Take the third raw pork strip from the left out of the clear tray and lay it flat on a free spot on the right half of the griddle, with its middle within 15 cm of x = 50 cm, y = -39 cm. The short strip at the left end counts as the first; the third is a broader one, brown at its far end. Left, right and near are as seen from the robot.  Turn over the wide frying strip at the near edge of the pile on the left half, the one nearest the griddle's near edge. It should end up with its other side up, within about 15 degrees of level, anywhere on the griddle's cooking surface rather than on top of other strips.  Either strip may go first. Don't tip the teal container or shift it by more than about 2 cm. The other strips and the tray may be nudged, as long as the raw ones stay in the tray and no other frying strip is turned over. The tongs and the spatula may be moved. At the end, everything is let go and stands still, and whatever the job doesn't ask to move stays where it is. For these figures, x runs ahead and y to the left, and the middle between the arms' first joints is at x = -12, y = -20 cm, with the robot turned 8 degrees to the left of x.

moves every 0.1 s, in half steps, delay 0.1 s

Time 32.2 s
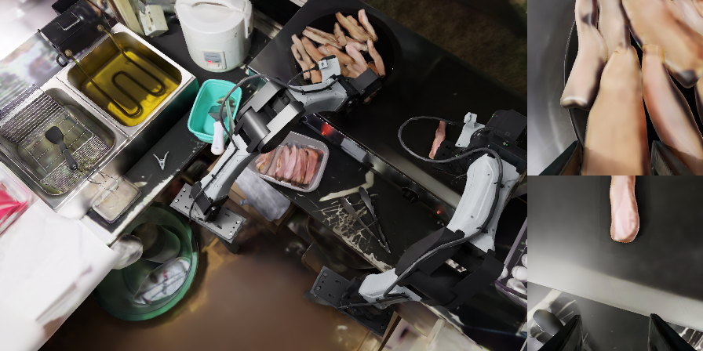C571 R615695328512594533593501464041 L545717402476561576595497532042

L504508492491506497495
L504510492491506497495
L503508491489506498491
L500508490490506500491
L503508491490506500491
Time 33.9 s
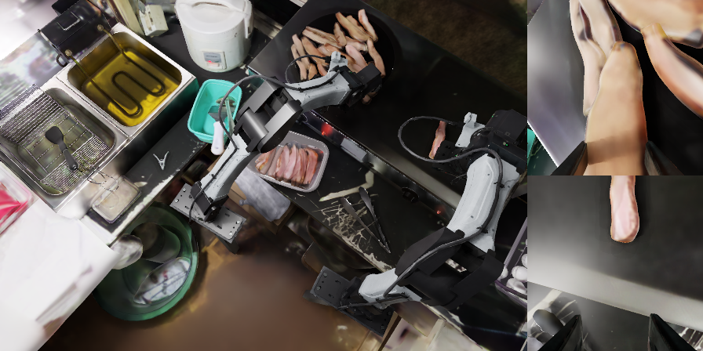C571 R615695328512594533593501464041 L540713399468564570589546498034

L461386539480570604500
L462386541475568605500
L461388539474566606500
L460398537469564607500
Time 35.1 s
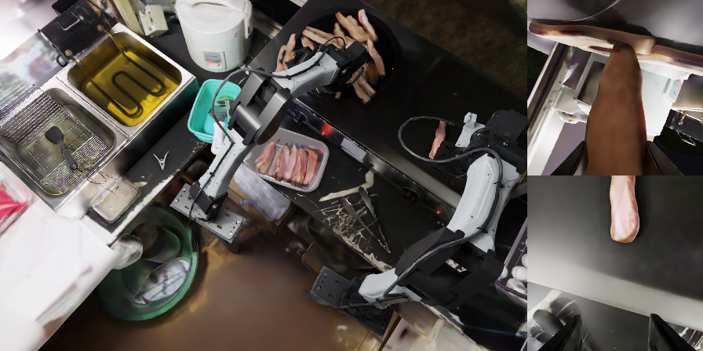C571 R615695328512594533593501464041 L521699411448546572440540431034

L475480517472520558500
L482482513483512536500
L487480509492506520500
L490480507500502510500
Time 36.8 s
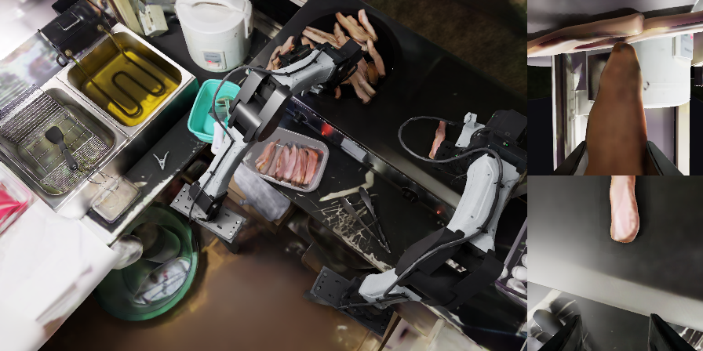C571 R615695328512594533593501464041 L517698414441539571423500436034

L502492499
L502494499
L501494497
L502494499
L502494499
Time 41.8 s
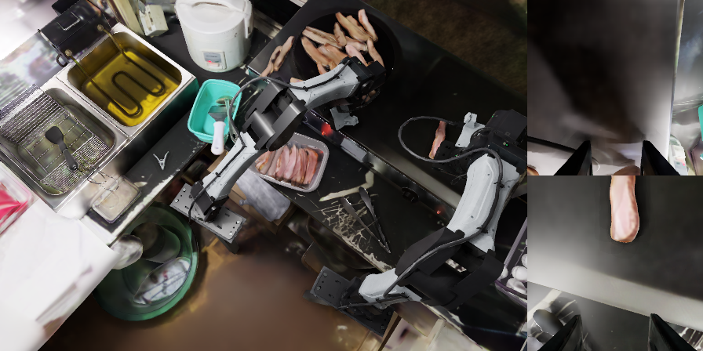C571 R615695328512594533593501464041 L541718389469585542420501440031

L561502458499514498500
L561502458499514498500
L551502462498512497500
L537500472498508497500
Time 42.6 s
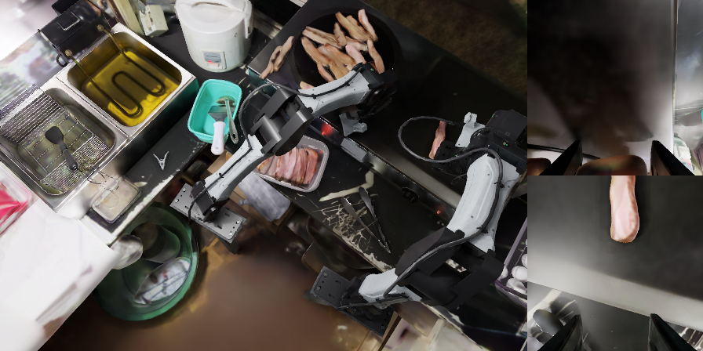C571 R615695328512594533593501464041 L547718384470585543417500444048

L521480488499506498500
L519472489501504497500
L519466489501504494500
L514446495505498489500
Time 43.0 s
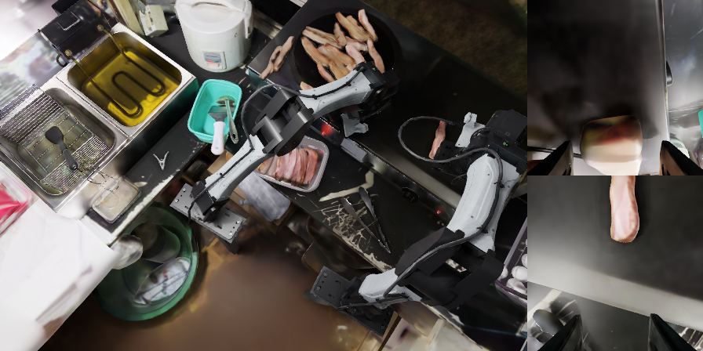C571 R615695328512594533593501464041 L548718383470586540417498444053

L509430499507490485500
L493410507509474474500
L480396516508460463500
L455394534509438450500
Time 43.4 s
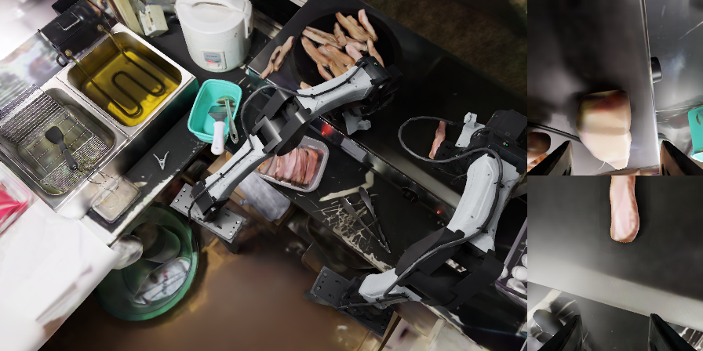C571 R615695328512594533593501464041 L546714382470588536422498438053

L444382546513424438500
L435394550514412429495
L431422545511408429495
L431452541505406431494
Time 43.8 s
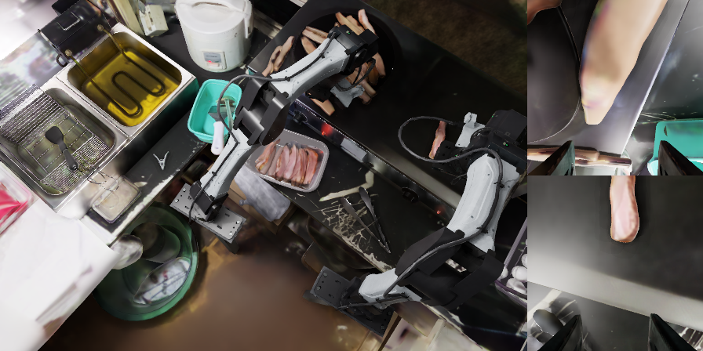C571 R615695328512594533593501464041 L535704391481594528456517412050

L430466539502406433494
L431468538501404431494
L432462540503404430495
L436458542503406430495
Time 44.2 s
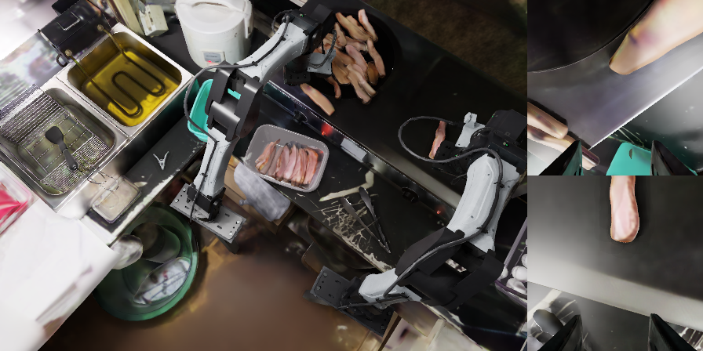C571 R615695328512594533593501464041 L523705399496597523505523403042

L438458541504406432500
L447468536504418439500
L454476532503428444500
L468482524502446457500
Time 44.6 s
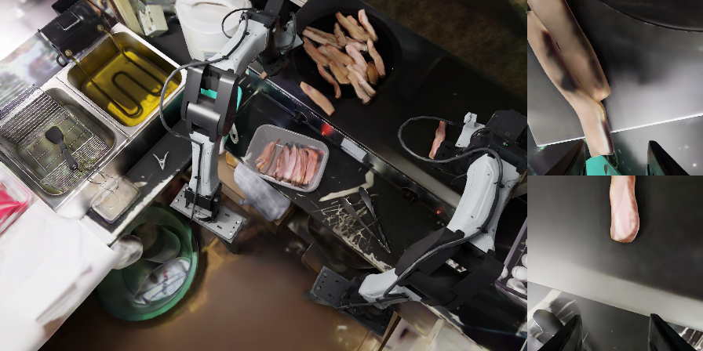C571 R615695328512594533593501464041 L508707409517594528563511423038

L478486518503460469500
L491478511507476478500
L498474508509486484500
L503464505510494490500
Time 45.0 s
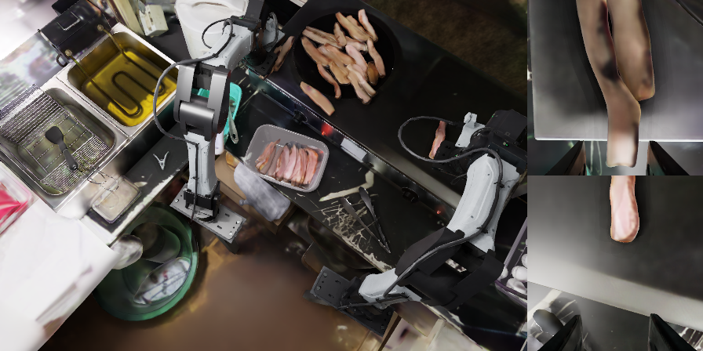C571 R615695328512594533593501464041 L503712413524592530580499439038

L505458504511498495500
L507456503512500496500
L506454505513500498500
L505454504513502498500
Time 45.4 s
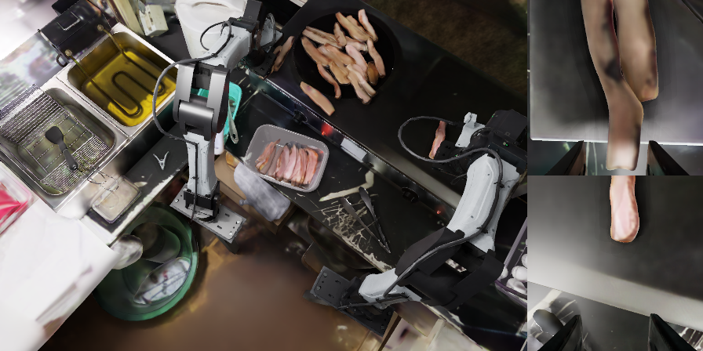C571 R615695328512594533593501464041 L503713413525592530581496441038

L506454505513502498500
L505460504512502499500
L505472504507502500500
L502488503
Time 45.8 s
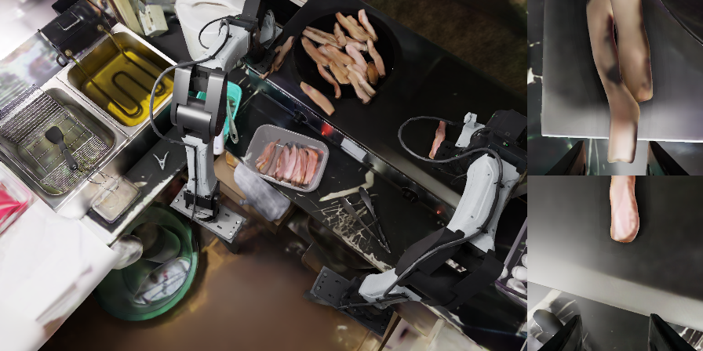C571 R615695328512594533593501464041 L503708413527590533581498441038

L502496503
L501496504
L499496503
L499496503
L501496504
L499496503
hold
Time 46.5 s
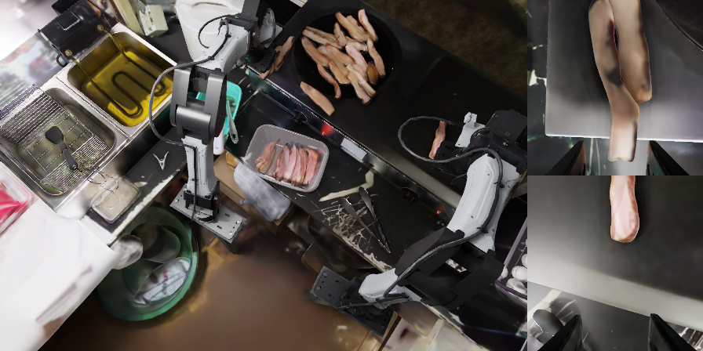C571 R615695328512594533593501464041 L503707413527590534581498441038

hold
hold
L506514501500502500506
L508526502500504500506
L514546500500506500505
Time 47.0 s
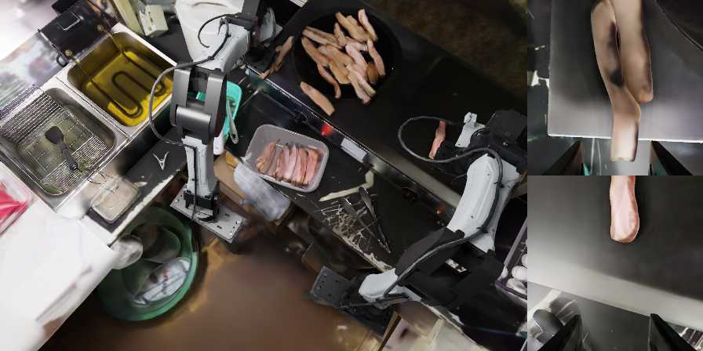C571 R615695328512594533593501464041 L503707413526590535581499442040

L515570494497508502500
L509584484491506504500
L502588482488504504500
L497580482488502504500
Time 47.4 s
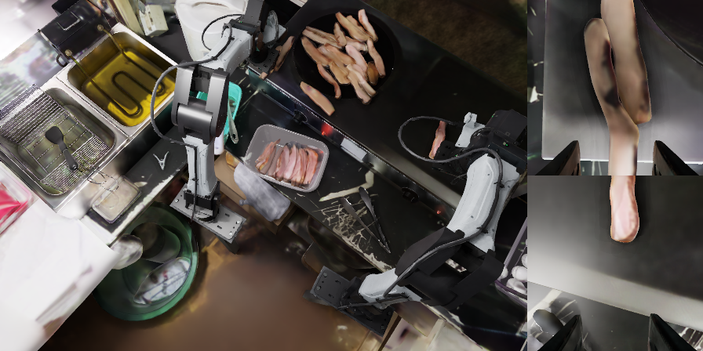C571 R615695328512594533593501464041 L506710416529588539580501439045

L497570482488502504500
L497558482488502504495
L499550484491502504495
L499548484491502504494
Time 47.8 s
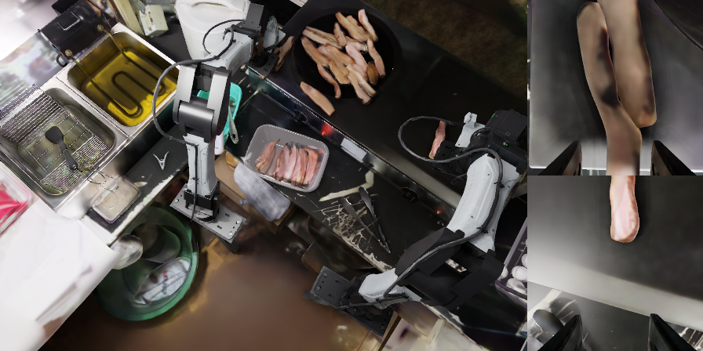C571 R615695328512594533593501464041 L506714416528588538579501439042

L497548485490502502494
L496546483490502502494
L496546483490502502494
L497540485490500502494
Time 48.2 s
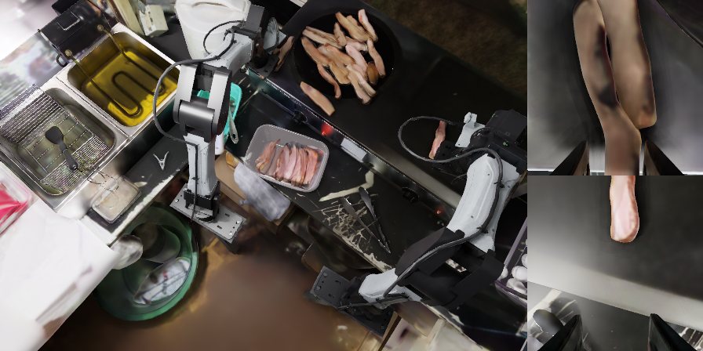C571 R615695328512594533593501464041 L506714415528588538579501439034

L500524493494500502494
L504506499499496498494
L509502499499494498494
L520500498499484498494
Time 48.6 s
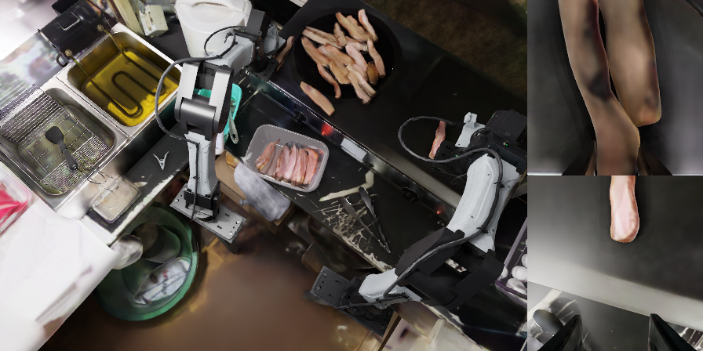C571 R615695328512594533593501464041 L505719414527590535579500439025

L530496498498476497494
L546496500499466496494
L558494499500458493494
L564494502500454490507
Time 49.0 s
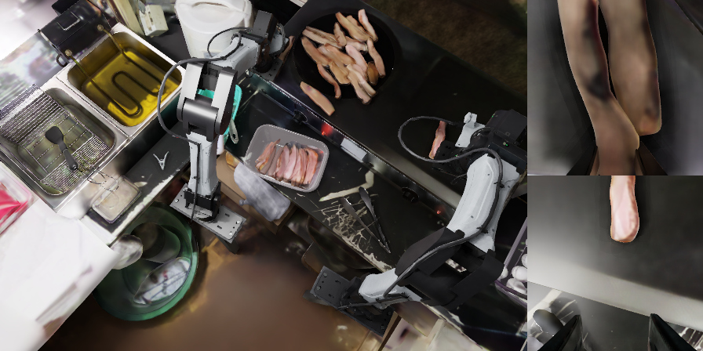C571 R615695328512594533593501464041 L509719414523590538585501447022

L559494508502448489500
L552494512503444491500
L551494514503440491500
L552494512504440492500
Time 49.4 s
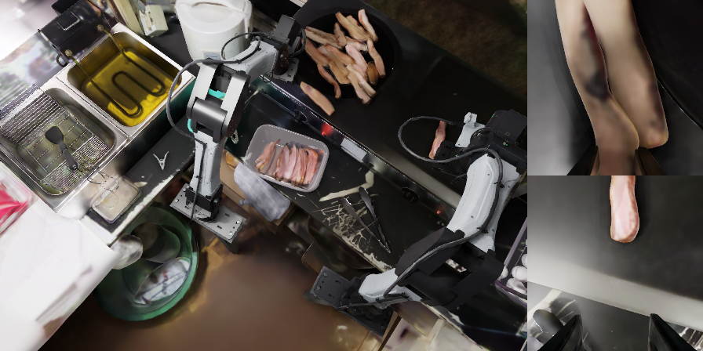C571 R615695328512594533593501464041 L519718414516588544594500466021

L555494513504440492500
L562494513506444488500
L570496513508448487500
L571496511509458484500
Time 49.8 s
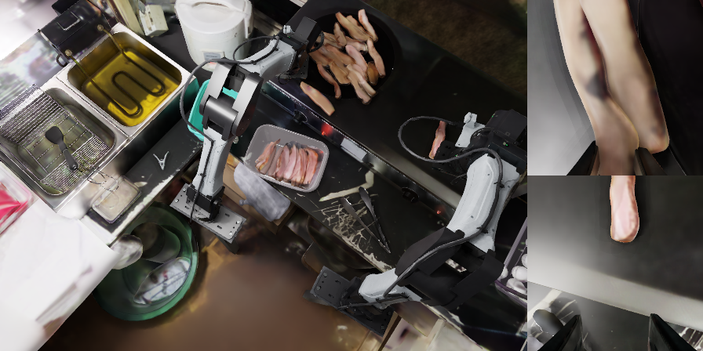C571 R615695328512594533593501464041 L522718415501588547600503492021

L574498512509464482500
L571498511507476478500
L571500511506484477500
L570500510506494477500
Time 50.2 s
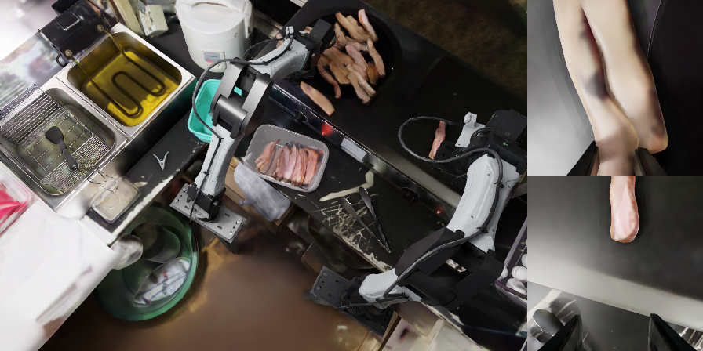C571 R615695328512594533593501464041 L524718415487586549599507515021

L566500508504500478500
L565500506502504479500
L565500506502506479500
L565500506502508479500
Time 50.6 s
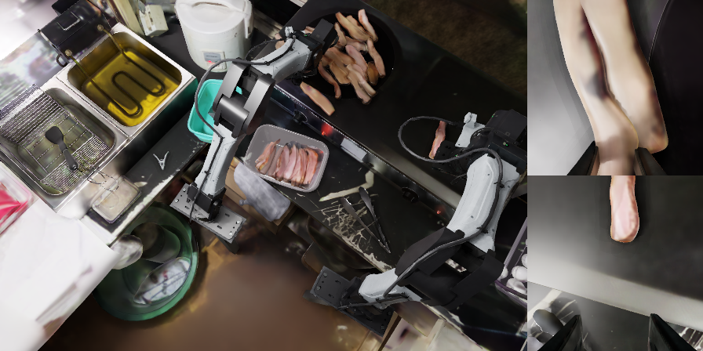C571 R615695328512594533593501464041 L525718416485586550598506520021

L565500506502508479500
L564500504501508480500
L564500504501508480500
L560502502500508483500
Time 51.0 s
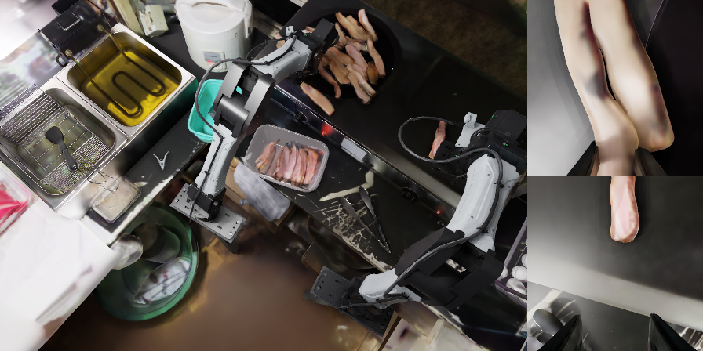C571 R615695328512594533593501464041 L526717417487585551598504520021

L552502498499508484500
L552502498499508484500
L532496497499508484500
L510488498499508484500
L515488497499508484500
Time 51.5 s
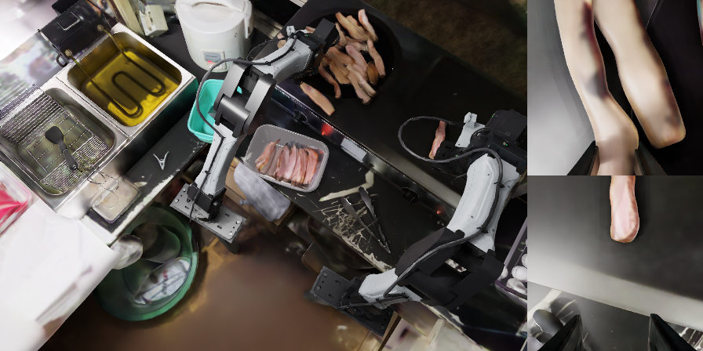C571 R615695328512594533593501464041 L526717417487585551598503519021

L522486497497506485500
L529486497496510488500
L537486497498516487500
L542488498498516487500
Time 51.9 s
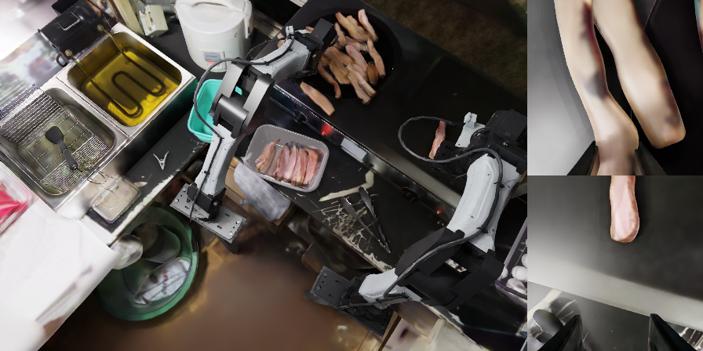C571 R615695328512594533593501464041 L526718417489585551598501518021

L548492496498514487500
L548494496497510485500
L549494497497510485500
L549496497499510484500
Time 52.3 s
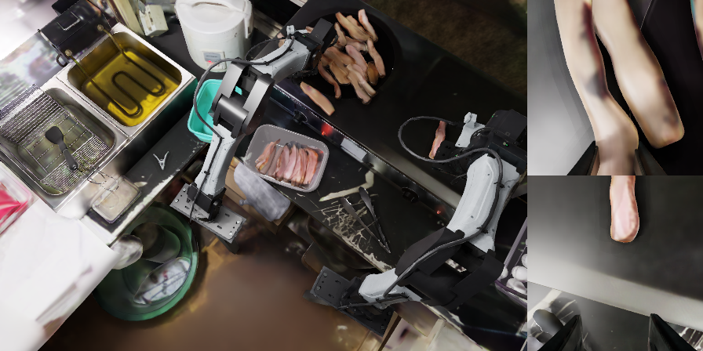C571 R615695328512594533593501464041 L526717417490585552599503515021

L549496497499510484500
L548494496497510485517
L548494496497510485517
L554486497497510482510
L562478498498510477500
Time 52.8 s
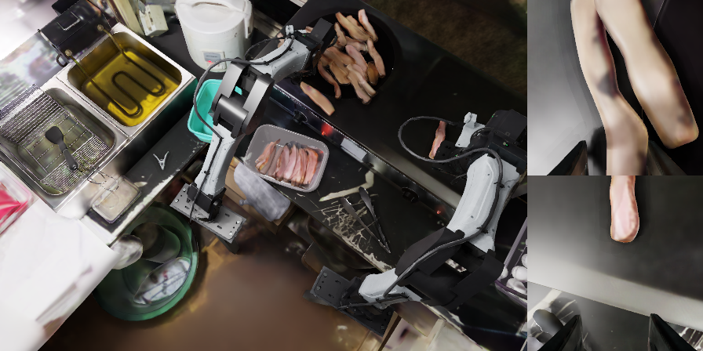C571 R615695328512594533593501464041 L525717417486585551599506516036

L562472498498510477500
L564464497498510477500
L560444495498514477500
L555426491501516477500
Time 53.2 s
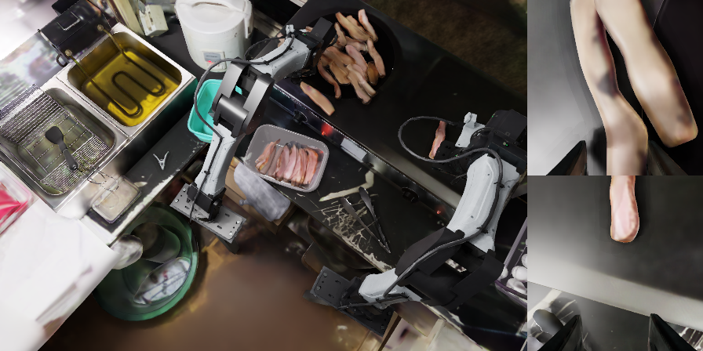C571 R615695328512594533593501464041 L526716417489586550599505515037

L525410480503524486500
L488390476506530491500
L464366466510542493500
L444360458510550498500
